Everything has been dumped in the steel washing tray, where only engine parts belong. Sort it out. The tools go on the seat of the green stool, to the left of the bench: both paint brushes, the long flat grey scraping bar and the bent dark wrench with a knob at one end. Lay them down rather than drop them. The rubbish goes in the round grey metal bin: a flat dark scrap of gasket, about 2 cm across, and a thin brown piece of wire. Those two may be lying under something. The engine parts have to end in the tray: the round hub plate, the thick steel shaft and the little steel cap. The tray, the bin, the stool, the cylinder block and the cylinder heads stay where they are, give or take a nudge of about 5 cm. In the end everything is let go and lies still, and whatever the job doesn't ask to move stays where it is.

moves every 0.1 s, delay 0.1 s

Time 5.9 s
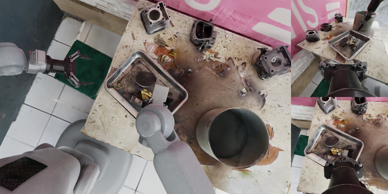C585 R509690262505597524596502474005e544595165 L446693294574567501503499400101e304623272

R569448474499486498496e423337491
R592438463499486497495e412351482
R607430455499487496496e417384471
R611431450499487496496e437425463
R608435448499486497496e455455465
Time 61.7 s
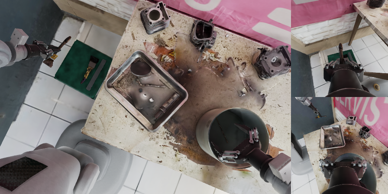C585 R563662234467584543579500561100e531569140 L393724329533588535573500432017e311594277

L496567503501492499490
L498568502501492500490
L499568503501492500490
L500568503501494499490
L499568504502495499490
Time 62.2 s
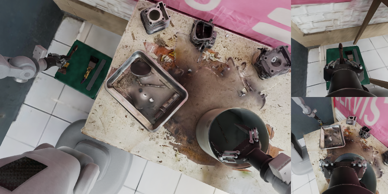C585 R563662234467584543579500561100e531569140 L392759329529586541582499443017e327615288

L498562505502497500490
L499557504
L499541507e533530502
L500529505e536517505
L500518505
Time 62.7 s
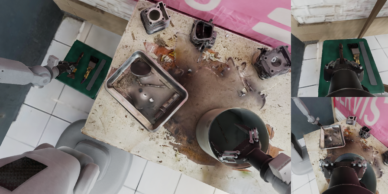C585 R563662234467584543579500561100e531569140 L392786329528586543585499447017e341636290

L499516501
L499509501
L501503501
hold
hold
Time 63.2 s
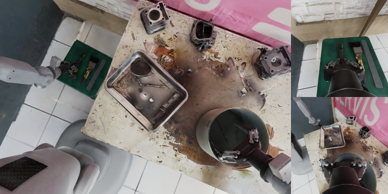C585 R563662234467584543579500561100e531569140 L391791330528586543584500446017e350639291

hold
hold
R500500500500500500460 L501500499500500500514
R500500500500500500460 L501500499500500500514
R500500500500500500460 L500500499499500500512
R500500500500500500460
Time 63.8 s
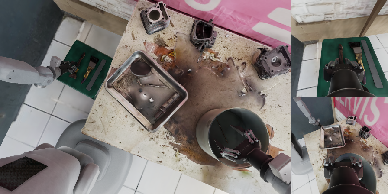C585 R563662234467584543579500561067e531569140 L391791330528586543584499446027e350639291

R500500500500500500468
R500500500500500500480
R500500500500500500493
hold
hold
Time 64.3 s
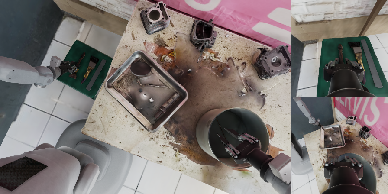C585 R563662234467584543579500561030e531569140 L391791330528586543584499446029e350637291

hold
R489506507497502500500 L501483500
R477511514495504499500 L501467500
R460517522493504497500 L505450497500505499500
R452522525491504497500 L507443489498509499500
R444525527491504497500 L509438488498512499500e486439505
R445526528491505497500 L512437487498513498500e485440500
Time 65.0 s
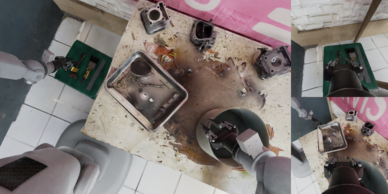C585 R549670244475590537585502553030e530565145 L394769330533586540580498439029e344618294

R443526528490505497500 L511438485498514498500
R444527527490505496500 L510438487499514498500
R444527527491505496500 L511438487500514498500
R444527526491505496500e494483567 L512438488500513497500e471453479
R445528526490505496500e486480578 L513438487500514497500e468458475
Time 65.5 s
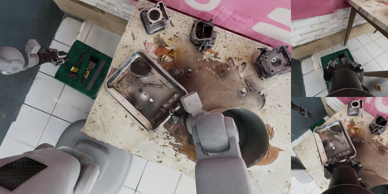C585 R523683259485596525591504540030e532562165 L400736325545584530562495421029e335589290

R447528525490504495500 L514438488500514496500
R450528525491505495500 L520440485501514495500
R451526525492505495500e465493580 L524444482502515495500
R461520521493503495500e460490568 L533452475503516494500
R473515517495502495500 L539458472503517494500e492487487
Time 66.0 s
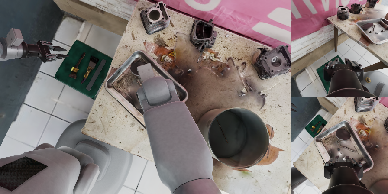C585 R496696273495599510596502529030e520555202 L412703317559579517536493407029e325571279

R488509509498502498500 L547469466503517494500e498496496
R496504503e477490516 L553475467505515492500
Re474485513 L553488463504514493500
R503498501 L552496463504513494500
R503499500 L543500470503510495500
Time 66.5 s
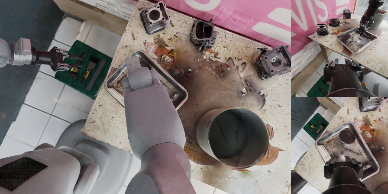C585 R493699275497600508596501528030e509552214 L435692302570571506512497401029e327569279

Re485493507 L534502475502508496500e515513514
Re483492508 L517502487501504498500e506510508
R502499500 L506501495
hold
hold
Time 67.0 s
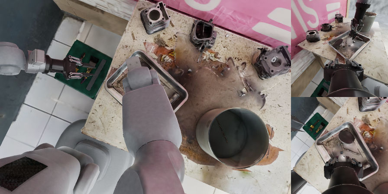C585 R493698275497600508596500528030e506550216 L446692294574567502503499400029e333573284

hold
hold
hold
hold
hold
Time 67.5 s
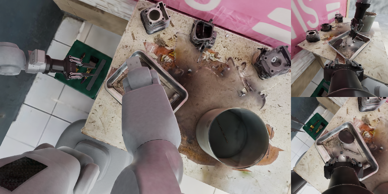C585 R493698275497600508596500528030e506551217 L446693294574567502503499400029e333573284

hold
R499514502
R499528503
R499537501
R499536501
R499528501
R499520501
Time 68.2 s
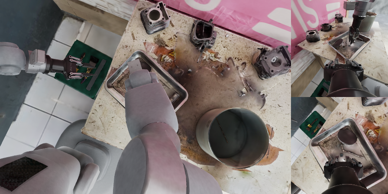C585 R493711276497600509596500527030e507558224 L446693294574567502503499400029e333573284

R499514502
R499513501
R499508500e506508501
R499503500e506505499
hold
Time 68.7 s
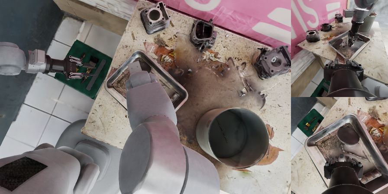C585 R493717277497600508596500528030e508563227 L446693294574567502503499400029e333573284

hold
hold
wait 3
R500500500500500500470
R500500500500500500470
R500500500500500500480
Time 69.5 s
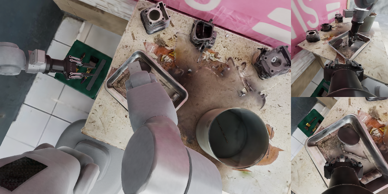C585 R493717277497600508596500528016e509563226 L446693294574567502503499400029e333573284

R500500500500500500485
R500500500500500500485
R500500500500500500485
R500489500
R500478500
R499465501
R499460501
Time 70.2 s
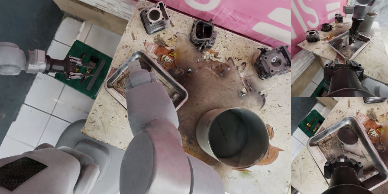C585 R493710276498600508596500528016e508559223 L446693294574567502503499400029e333573284

R499460502
R499463501
R498478500
R498492501e492492498
R498499499e493496503
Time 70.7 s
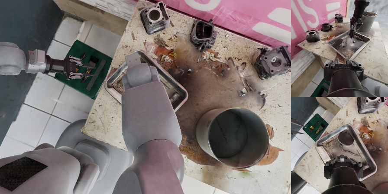C585 R493697277497600509596501528016e506550215 L446693294574567502503499400029e333573284

hold
hold
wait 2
R512490493
R524481487
R539470481
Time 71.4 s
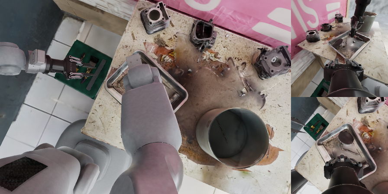C585 R495694275497600508596501528016e505547213 L446693294574567502503499400029e333573284

R545464476e496475463
R550460475e490473462
R553459474
R553460475
R552461475e493486468
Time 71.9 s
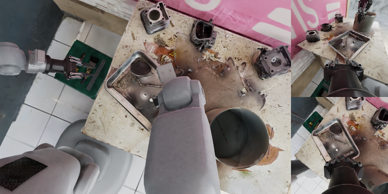C585 R520674261497600507596501529016e505538193 L446693294574567502503499400029e333573284

R555466474e490488477
R559470472
R561478471
R561482471
R562489469e513507491
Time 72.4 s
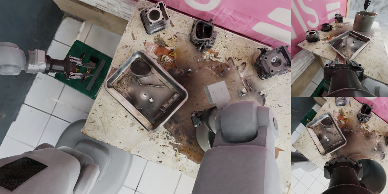C585 R545662248497600508596501529016e506535182 L446693294574567502503499400029e333573284

R564493469e517511492
R564502467
R562508468
R550528474
R540546480
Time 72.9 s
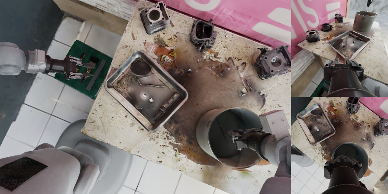C585 R577664231497600509596500528016e517544178 L446693294574567502503499400029e333573284

R520562488e534536499
R508568494e532537499
R499568501
R498567499
R499555499
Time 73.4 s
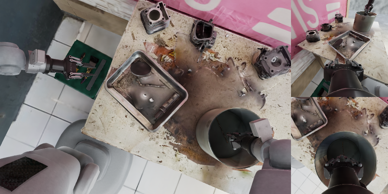C585 R582693228498600509596500528016e530559179 L446693294574567502503499400029e333573284

R499543499
R500529501e511521500
R500522500e509517498
R500511501
R501504500
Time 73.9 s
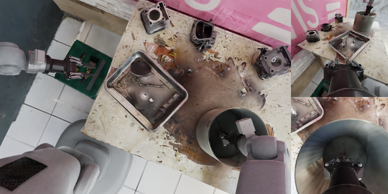C585 R582710228497600508596501528016e537570181 L446693294574567502503499400029e333573284

hold
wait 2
R501501500500500500514 L500500500500500500491
R501500500500500500514 L500500500500500500491
R500500500500500500512 L500500500500500500493
hold
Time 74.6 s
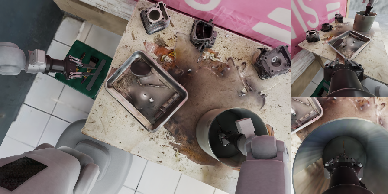C585 R582711228497600508596500528026e537570181 L446693294574567502503499400022e334572284

hold
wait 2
R500483500 L513502496501500504500
R500467500 L527503492502499507500
R502447502 L545502484502499510500
R501438501 L552505480502498513500
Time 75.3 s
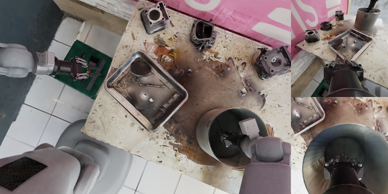C585 R581702228496600508596501528028e535566178 L453694293568573505506501400021e344571286

R502433502502498500500 L559503478503498513500
R502434501504496502500e485477472 L558504480503497513500e569505505
R497442502511490506500e494492458 L557504482504498513500e564513503
R492450506519486510500 L557502484504498512500
R479465507521485511500 L548500488503498509500
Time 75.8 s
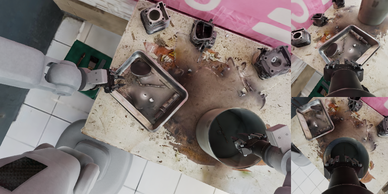C585 R579672229488598518592504539028e528555165 L480697283547587512510508401021e376571288

R470474511522485509500 L538500492502498506500e537519498
R463486512519487508500 L519501499501498503500e512521506
R464494510516489507500 L508500499
R478498505509494504500 L501499502
R492499501
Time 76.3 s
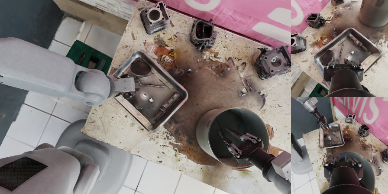C585 R564663234468584543580500560028e529561148 L492698279540590515512511401021e391577287

R500499500
hold
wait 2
L506513502
L512527505
L514535505
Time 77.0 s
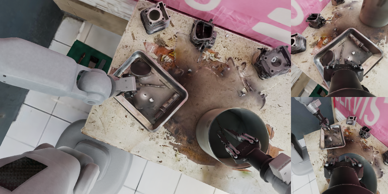C585 R563663234467584544580500561028e529562146 L494701280540590515512511401021e392580288

L515534507e511542508
L512527506e504540508
L509519505
L509510505
L507511501
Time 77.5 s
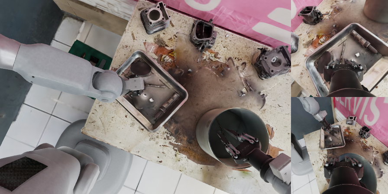C585 R563663234467584544580500561028e529562146 L499714283540590515512511401021e397594290

L503507500e500514502
L501503500e497510503
L499502500
L498502500
L498502500
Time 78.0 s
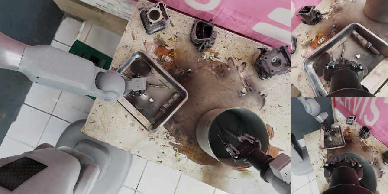C585 R563663234467584544580500560028e529562146 L501716283541590515512511401021e397598291

L498502499
L498502499
L498502499
L498502500
L498502500
L499502499
L499501500
L499501500
L499502500500500501479
L499502500500500501479
L499501500500500500487
L500500500500500500491
L500500500500500500491
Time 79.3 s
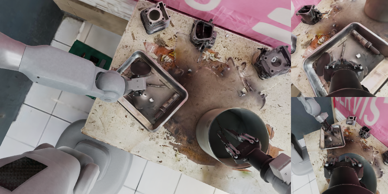C585 R563663234467584544580500560028e529562146 L501716283540590515512511401009e397597291

L500500500500500500491
L499492495
L499485491
L501476493
L504470498
L499465504e485484503
L495462504e481480502
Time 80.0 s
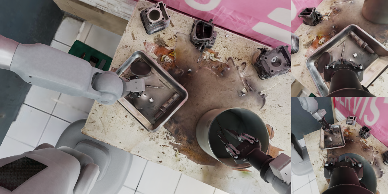C585 R563663234467584544580500560028e529562146 L498709281539591515512511401009e395593291

L494463506
L495466503
L498479501
L503489500
L504495499
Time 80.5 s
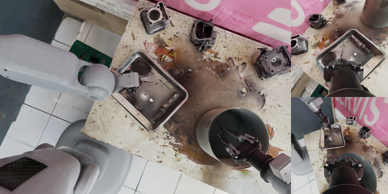C585 R563663234467584544580500560028e529562146 L495697283539591515512511401009e388585291

L504495500
L504495500
L504495500e502495498
L503495500e502495498
L501498500
hold
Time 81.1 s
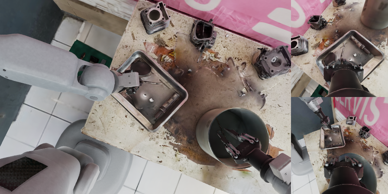C585 R563663234467584544580500560028e529562146 L495696283540590515512511401009e387584291

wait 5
L484499506500497501491
L468498513499494502491
L450498522498490502491
L441498524498489502491
L435498524498488502491e453477497
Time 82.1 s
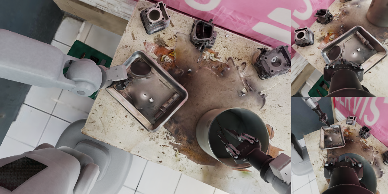C585 R563663234467584544580500560028e529562146 L481695289537591517522510403009e377581292

L436498523497488502491e456474492
L435499524498488503491
L434500524498488502491
L435499523498488502491
L435499524499488502491e455485484
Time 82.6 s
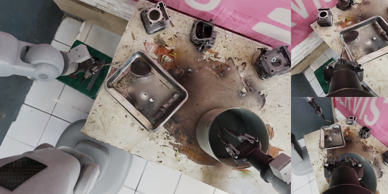C585 R563663234467584544580500560028e529562146 L449694302529593521542507409009e352573289

L436498524499488502491e459483480
L435499523499487502491
L435501524499487501491
L436501524499487501491
L437508524499486501491e468496480
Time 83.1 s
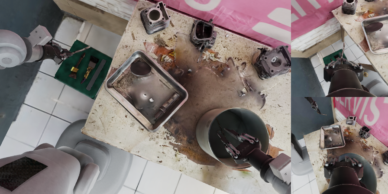C585 R563663234467584544580500560028e529562146 L413693316521595525562507422009e328570280

L438514524500485501491e477496483
L440526524501483502491
L445536522501482502491
L455549516500482501491
L463557513500482501491
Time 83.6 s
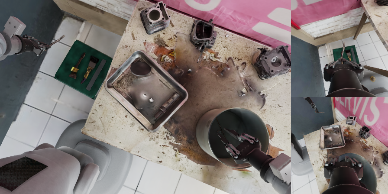C585 R563663234467584544580500560028e529562146 L387708327511594531582509444009e320576277

L474564508501484501491
L484565507502486501491
L492567503501487501491
L496567503502487501491
L498567503502488501491
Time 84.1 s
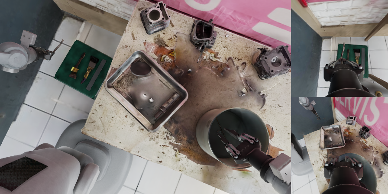C585 R563663234467584544580500560028e529562146 L379741329502594535594510468009e329597288

L498567502502488500491e525559513
L498566504503490500491e524560508
L497567503503491500491
L500562504502495500491
L498557505
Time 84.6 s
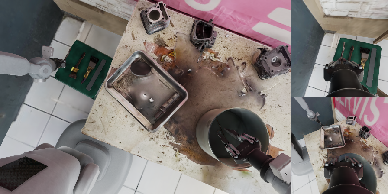C585 R563663234467584544580500560028e529562146 L379772328497593537598511482009e342621294

L498541506
L497528505e522520499
L499518505e520511500
L498515503
L496509501
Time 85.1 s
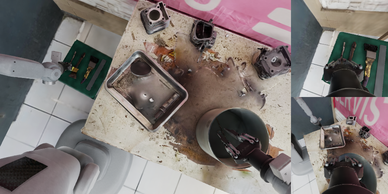C585 R563663234467584544580500560028e529562146 L379790330496592538598511483009e352635293

L498503500
hold
hold
hold
L499501499499500500514
L499501499499500500514
